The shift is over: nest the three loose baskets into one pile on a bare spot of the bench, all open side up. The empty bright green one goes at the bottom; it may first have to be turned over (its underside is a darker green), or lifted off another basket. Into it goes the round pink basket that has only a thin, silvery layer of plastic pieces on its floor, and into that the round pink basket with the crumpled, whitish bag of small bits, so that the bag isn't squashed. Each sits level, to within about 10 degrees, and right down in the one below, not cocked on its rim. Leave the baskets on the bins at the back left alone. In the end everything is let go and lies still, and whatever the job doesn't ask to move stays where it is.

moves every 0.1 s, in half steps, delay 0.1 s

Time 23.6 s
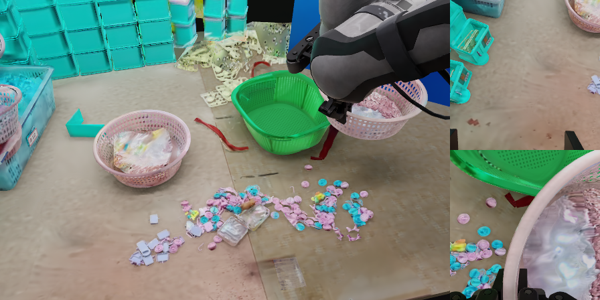C545 R562628398523595521567469568013e581515281 L410586303491590543598501518088e455537160

R355522629498438506490
R363520621498442506490
R390518599498454506490
R412516581498462506490
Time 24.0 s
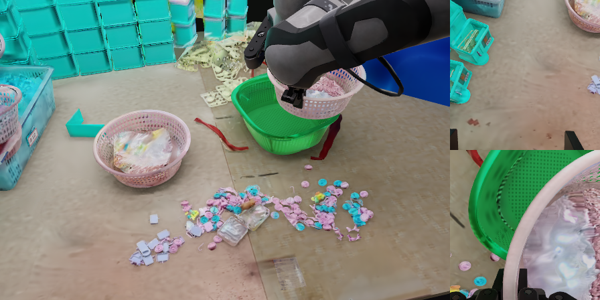C545 R542630414516595526545470584013e575523294 L410586303491590543598501518088e455537160

R445512555498474506490
R467506534498484506490
R482502520498490506490
R487500511496492505490
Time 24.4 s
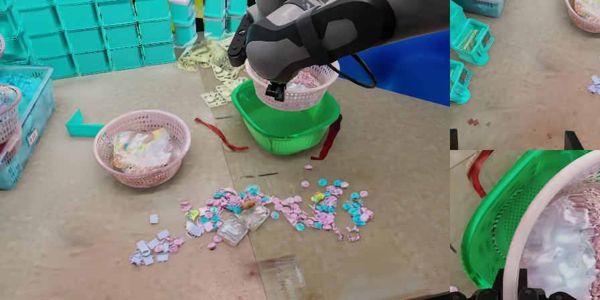C545 R534632421513595528536469588013e573528301 L410586303491590543598501518088e455537160

R488500507496494505490
R490500505496494505490
R492502506499496504490
R495502503
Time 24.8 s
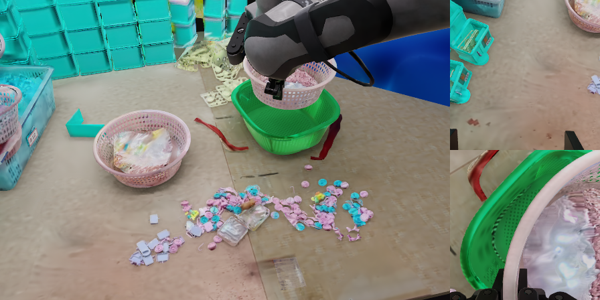C545 R533631422512596527535471589013e572528301 L410586303491590543598501518088e455537160

R499504502
hold
hold
hold
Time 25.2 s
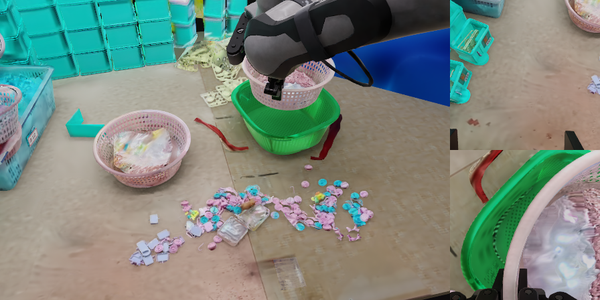C545 R533632422511596527534471590013e573529302 L410586303491590543598501518088e455537160

hold
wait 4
R499518502500498500490
R502540501
R506574502499498496490
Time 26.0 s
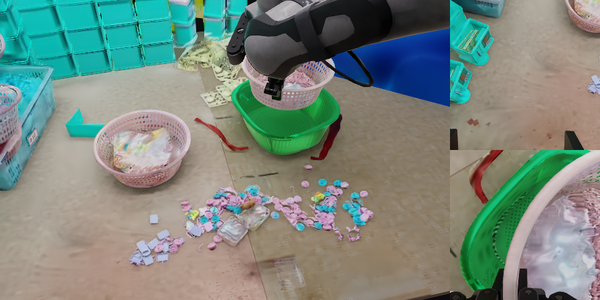C545 R533632422510596527534471590013e573529302 L410586303491590543598501518088e455537160

R508602500500498494490
R513616499500498492490
R516618501501500490490
R515600500503502490490
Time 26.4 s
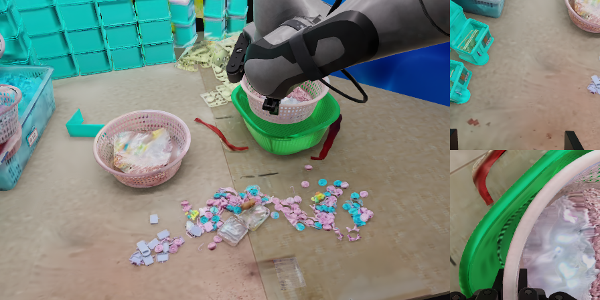C545 R533645422510596525532473591013e572533307 L410586303491590543598501518088e455537160

R510580501504502493490
R508556502504502493490
R508542502506502493490
R507528504506504493490
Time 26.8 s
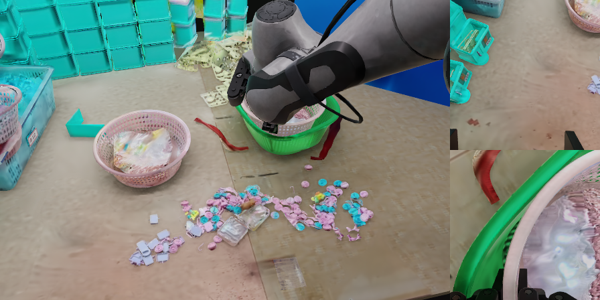C545 R533658422511596524531474591013e570538311 L410586303491590543598501518088e455537160

R507520504506504493490
R506516500504504493490
R506516500504504493490
R506514500504502495490
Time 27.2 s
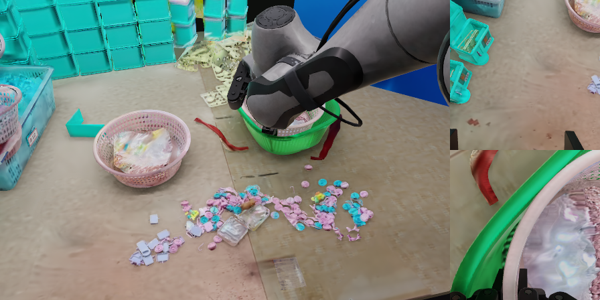C545 R533660422511596525531473591013e570539312 L410586303491590543598501518088e455537160

R506514500504502495490
R508514500504502495514
R508514500504502495509
R507512498504502495509
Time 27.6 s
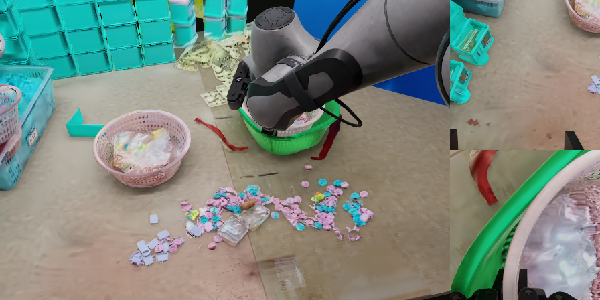C545 R534660422512596525531472591017e569539312 L410586303491590543598501518088e455537160

R503508497
R501502496
R502502494
R502502494
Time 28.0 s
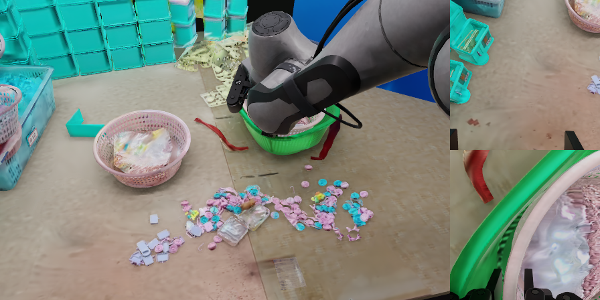C545 R534661423514595527531470590022e568540312 L410586303491590543598501518088e455537160

R502502494
R502502494
R502502494
R502502494
R502502494
R502502494
R502502494
R502502494
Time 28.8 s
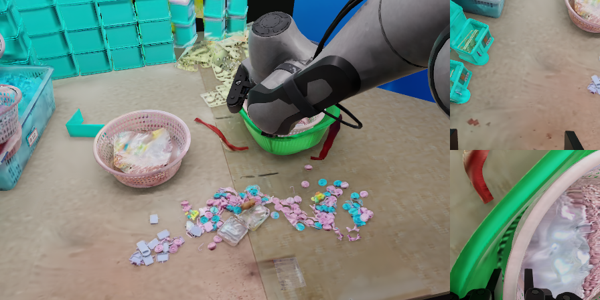C545 R534662423514595527531470590022e568540312 L410586303491590543598501518088e455537160

R502502494
R502502494
R503502497
R503500497
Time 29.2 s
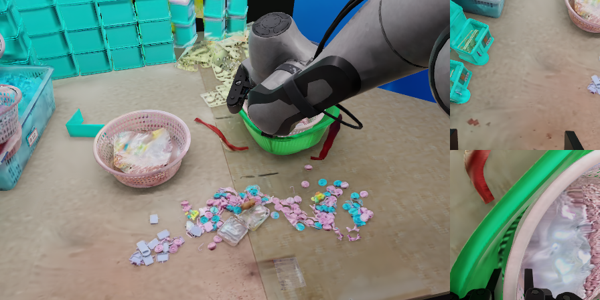C545 R534662423514595527531470590022e568540312 L410586303491590543598501518088e455537160

hold
hold
hold
hold
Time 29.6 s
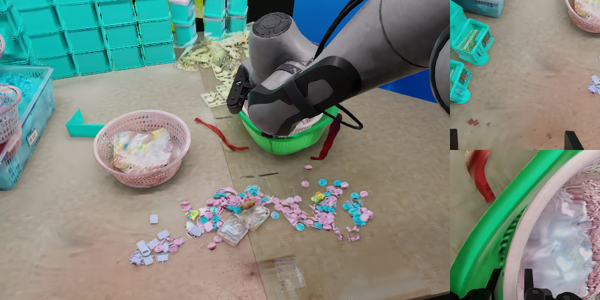C545 R534662422514595527531470590022e568540312 L410586303491590543598501518088e455537160

hold
R501494498
R499486496
R496470491
R494454486
R490420478
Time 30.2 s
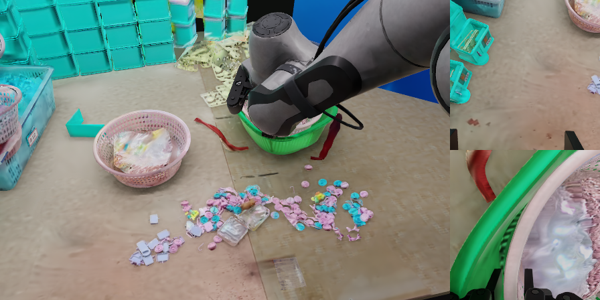C545 R534661422514595527531470590022e569539311 L410586303491590543598501518088e455537160

R481390472
R472348469500498500505
R463320469499494502505
R436332456499480504523
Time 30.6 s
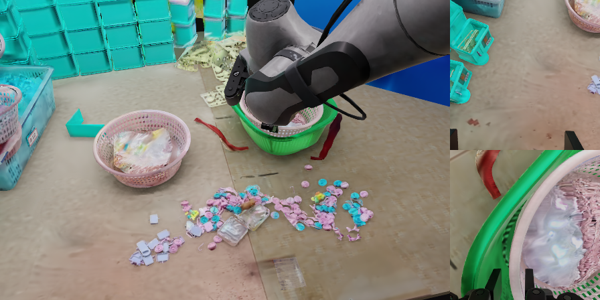C545 R533651419515595526531470590025e569534307 L410586303491590543598501518088e455537160

R412356445499466504519
R379400428497452503527
R357434417496442505518
R344460411496436505513
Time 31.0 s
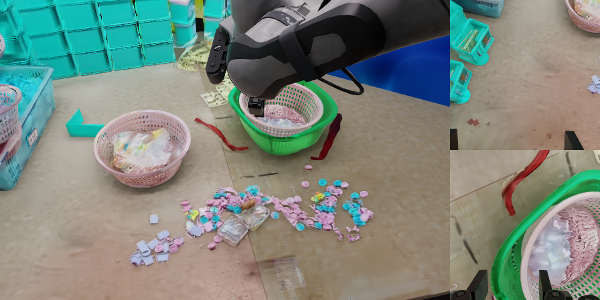C545 R520632412510595529518470594051e570526297 L410586303491590543598501518088e455537160

R340472414496434505500
R338480420500432506500
R336484426502432509500
R335492429502432509500
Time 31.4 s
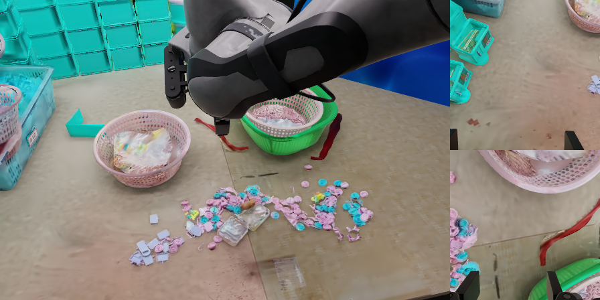C545 R497632397502596528488473595060e567524294 L410586303491590543598501518088e455537160

R334500433501434511500
R353524453499444510500
R372546474499452510500
R412556504500468508500
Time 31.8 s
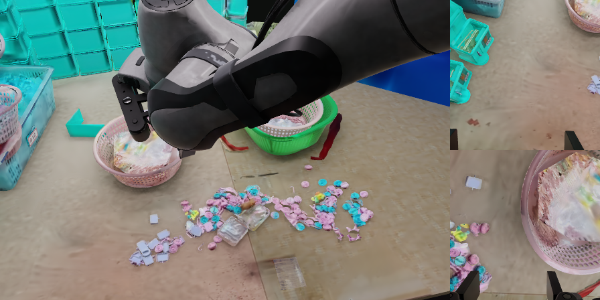C545 R476635383492596526460473588060e563526293 L410586303491590543598501518088e455537160

R438556526502480509500
R457530540504490507500
R466504544506492508500
R469482543507494506500
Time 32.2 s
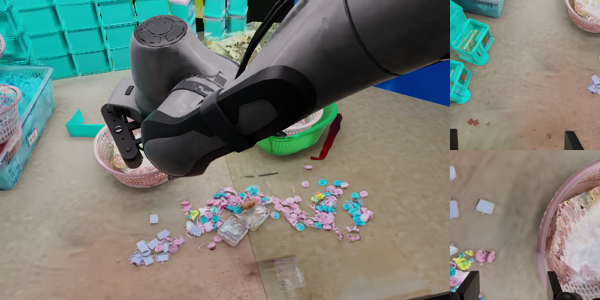C545 R470646380489597522453475585060e560530297 L410586303491590543598501518088e455537160

R469472541507494506500
R472470538507494506500
R473472536507494504500
R477480531505496504500
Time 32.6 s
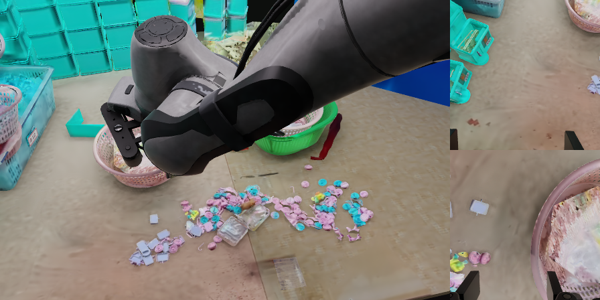C545 R469645382488596523453474584060e559531298 L410586303491590543598501518088e455537160

R483488522
R490498512
R494504505
R498504499
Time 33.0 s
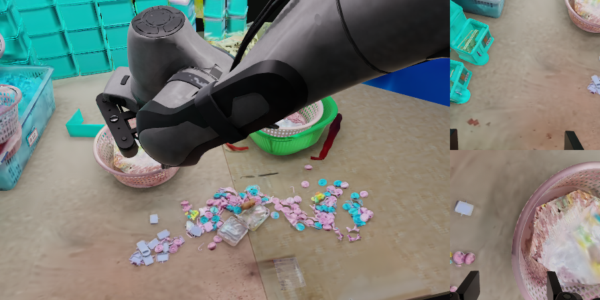C545 R466643385486596525452471583060e559532299 L410586303491590543598501518088e455537160

hold
R503498497
R505496497
R505496497
R505496497
R505496497
R505496497
R505496497
R501520502500500500489
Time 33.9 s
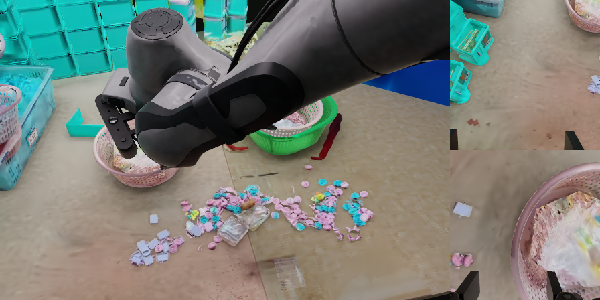C545 R466644386486596525452471583060e558533300 L410586303491590543598501518088e455537160

R500544508500500500489
R496580515500500500479
R489610522499500502488
R480614525501500502488
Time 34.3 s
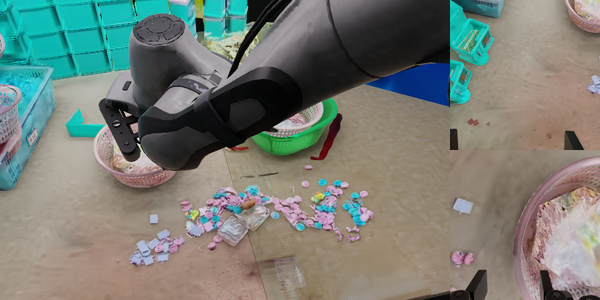C545 R467648386487596525451472583044e557534301 L410586303491590543598501518088e455537160

R475604530
R471578527
R472554525
R475530520501504504500
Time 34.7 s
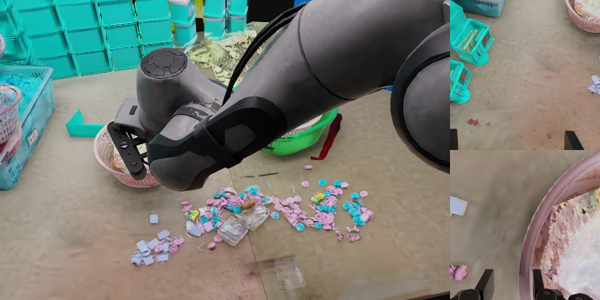C545 R467662389487596524450473582036e554541306 L410586303491590543598501518088e455537160

R481516515501504504500
R484510512501504502464
R487508509501504502464
R488510505501504502467
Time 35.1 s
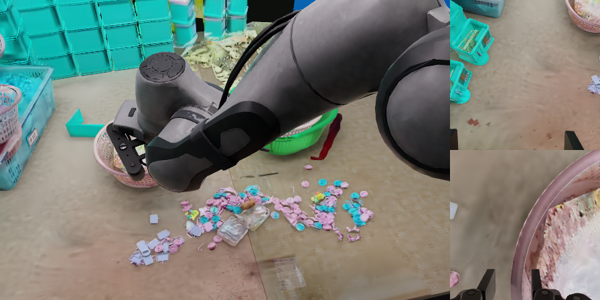C545 R465664390486596524450472582029e553544308 L410586303491590543598501518088e455537160

R491512504501504502476
R491512502501504502485
R493512502499502502487
R493512502499502502487
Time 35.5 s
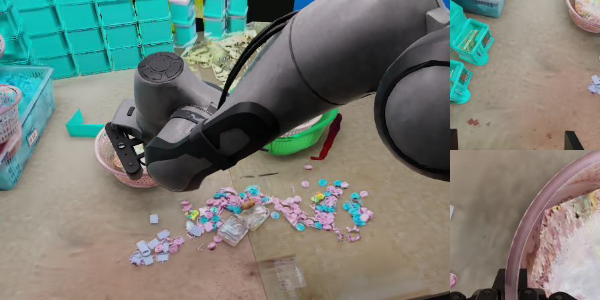C545 R465663391486596525452472583013e552544308 L410586303491590543598501518088e455537160

R495512503499500502487
R496512501
R496512501
R498512499
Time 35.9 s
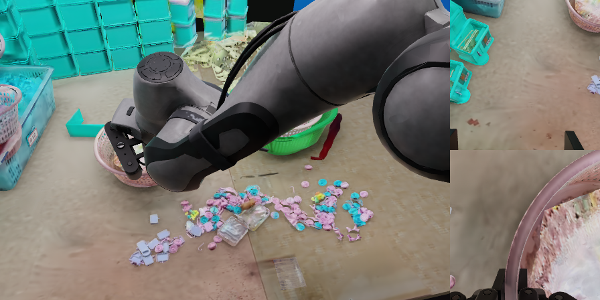C545 R464664391486596525452471583013e552544308 L410586303491590543598501518088e455537160

R498512499
R498512499
R498512499
R498512499
R498512499
R498512499
R498512499
R498512499
R498512499
R498512499
R498512499
R498512499
R498512499
R498512499
R498488499
R498464499
R498422499
R499382498
R506344495
R519320491
R548314493497504497490
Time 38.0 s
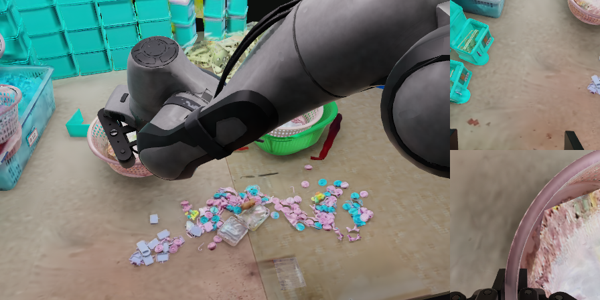C545 R461654393484595527454469583013e554542306 L410586303491590543598501518088e455537160

R572320496497506495490
R613354506495512494490
R642386512495516496490
R668428515495520496490
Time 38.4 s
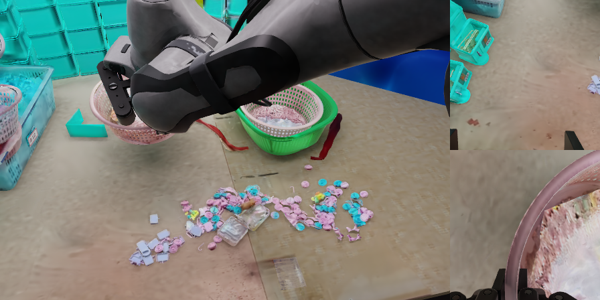C545 R468633398486595529459468586013e559533301 L410586303491590543598501518088e455537160

R682458517493524496490
R689476515493524496490
R685480514495526496490
R679478514496524499490
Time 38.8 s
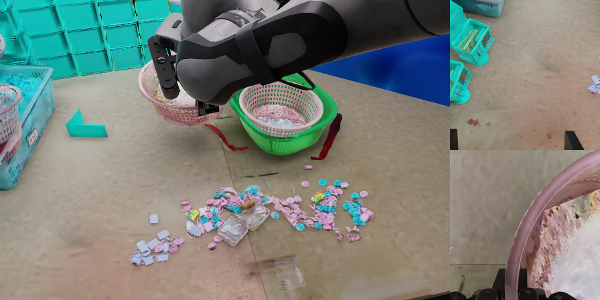C545 R492630407492595529472470591013e567528299 L410586303491590543598501518088e455537160

R675476515498526501490
R670474516499526502490
R670474518499526502490
R654472513499522502490
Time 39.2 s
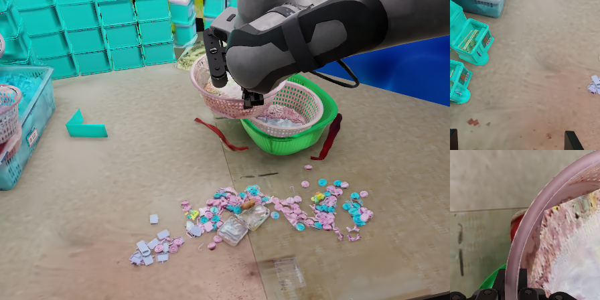C545 R518632415497596528486471595013e573526299 L410586303491590543598501518088e455537160

R641472509499522502490
R608470500501516504490
R581470492501510504490
R547468480501504504490
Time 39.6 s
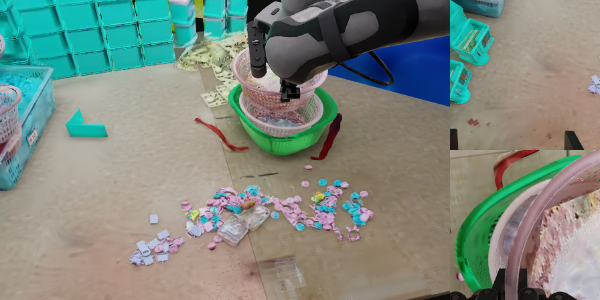C545 R538633422501596529499471596013e578526300 L410586303491590543598501518088e455537160

R522466473
R509466469
R503466468
R503466468
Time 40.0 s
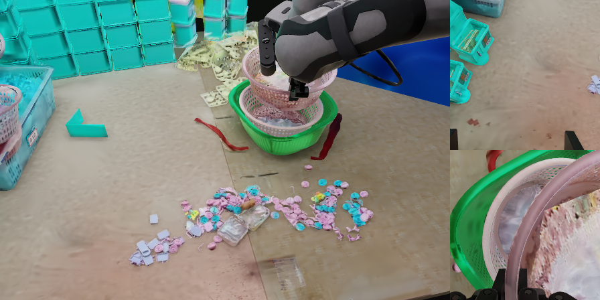C545 R542633423502596529501471596013e579526300 L410586303491590543598501518088e455537160

R503466468
R504466470
R507468477
R506474485
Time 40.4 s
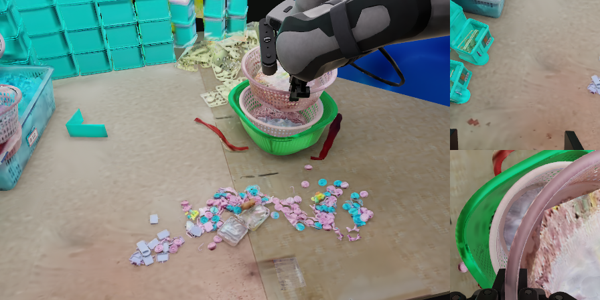C545 R542631421500596529501471596013e579524298 L410586303491590543598501518088e455537160

R504484493
R502494499
R499504502
R496506505
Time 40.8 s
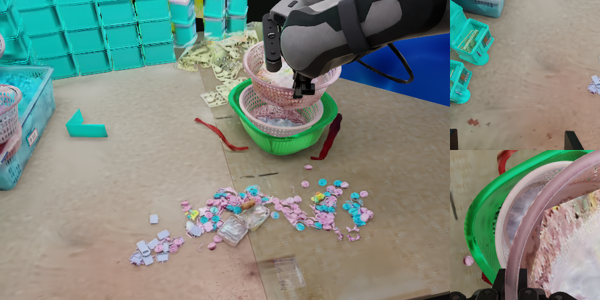C545 R543628418500596529500471596013e580522294 L410586303491590543598501518088e455537160

R496506507
R495504509
R495504509
R497504510
R497504510
R497504510
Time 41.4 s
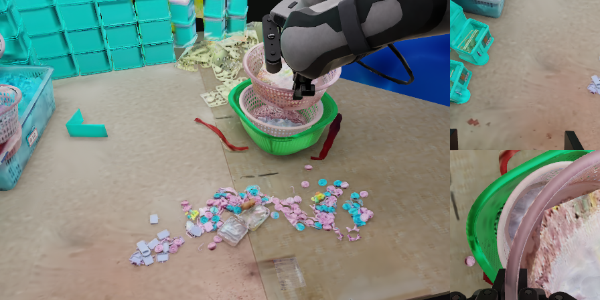C545 R543628418500596529500471596013e580522295 L410586303491590543598501518088e455537160

R497502510
R497500510
R498498508
R499498504
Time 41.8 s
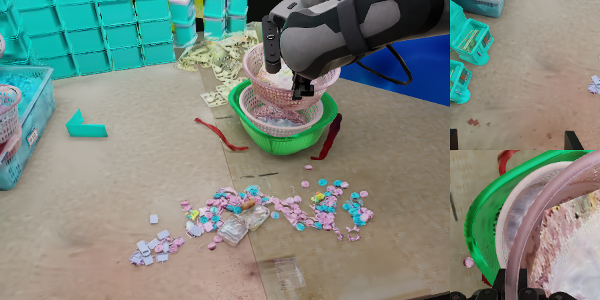C545 R543629419500596529500471596013e580523295 L410586303491590543598501518088e455537160

hold
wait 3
R497520497
R493540496
R488568497
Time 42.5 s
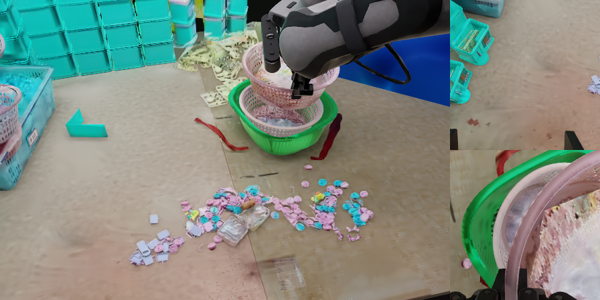C545 R542629419499596529500471596013e580523296 L410586303491590543598501518088e455537160

R484588497
R488590497
R491582495
R499562496
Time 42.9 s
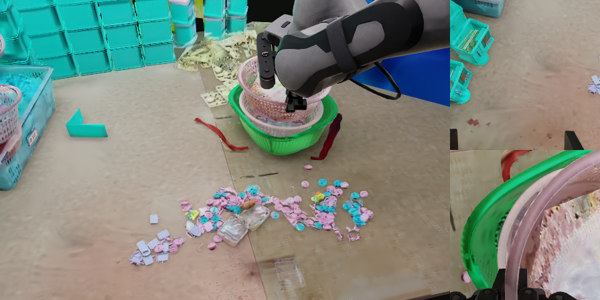C545 R540641420498596528499472596013e579527301 L410586303491590543598501518088e455537160

R503546497503504497490
R507530496504504495490
R506522495504504495490
R504514495504504495490
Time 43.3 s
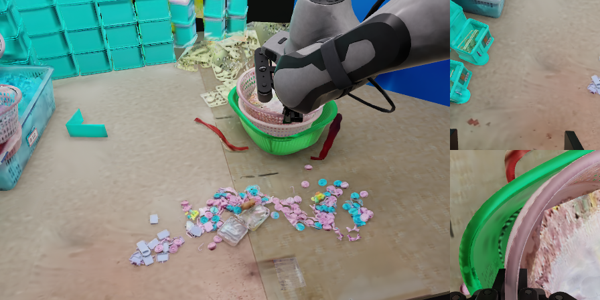C545 R540648420498596527499473596013e578529304 L410586303491590543598501518088e455537160

R502510494
R502510494
R502510494
R502508494503502497517
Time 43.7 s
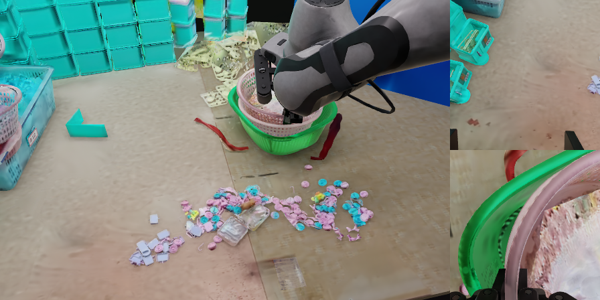C545 R540648420499596528499472596013e578530305 L410586303491590543598501518088e455537160

R502508494502502499517
R502506492501500498517
R506504493498500499509
R508502494
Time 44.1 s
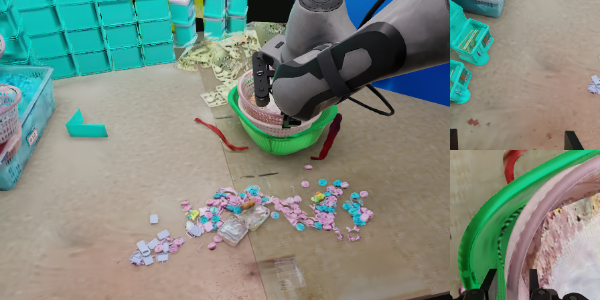C545 R539649420500596529500471596030e577530304 L410586303491590543598501518088e455537160

R507500498
R505498497
R503498497
R501498496
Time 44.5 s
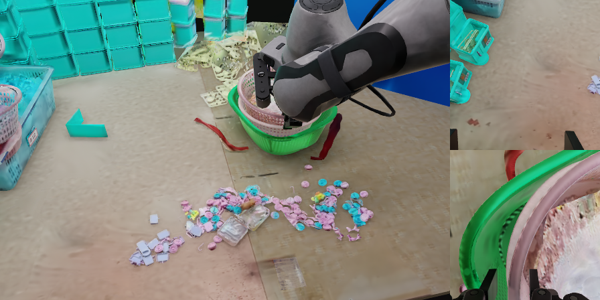C545 R540650419500596529500471596030e577530304 L410586303491590543598501518088e455537160

R501498496
R501498496
R501498496
R499498496
R499498498
R497498497
R497498497
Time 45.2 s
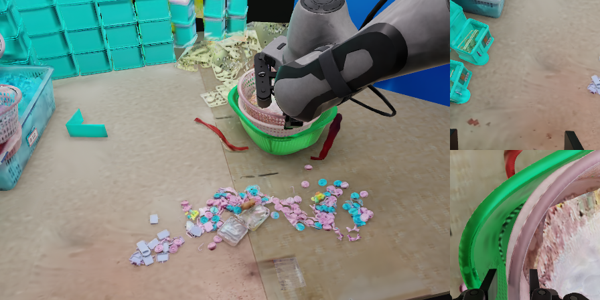C545 R540650419500596529500471596030e577530305 L410586303491590543598501518088e455537160

R499498498
hold
hold
hold
